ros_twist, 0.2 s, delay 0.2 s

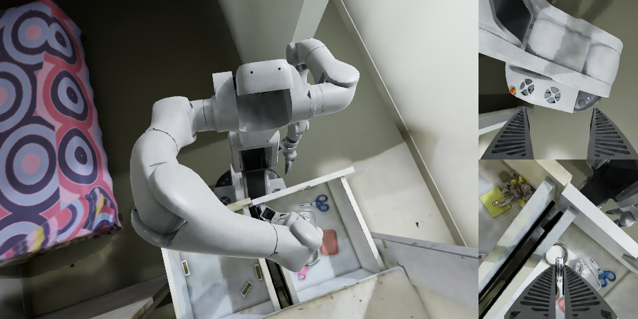R 94 55 180, 3 9 -100, -75 66 4, 12. L -214 184 -268, 37 -15 -92, -90 -31 -31, 119. Base. Camera 20 -102 1055, -23 3 -97, 14 99 0

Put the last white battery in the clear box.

right_twist: {linear: {x: -0.009, y: 0.133, z: -0.034}, angular: {x: 0.03, y: 0.03, z: -0.27}}
right_gripper: {position: 0.000}
left_twist: {linear: {x: 0.000, y: 0.000, z: 0.000}, angular: {x: 0.00, y: 0.00, z: 0.00}}
left_gripper: {position: 0.119}
cmd_vel: {linear: {x: 0.000, y: 0.000}, angular: {z: 0.00}}
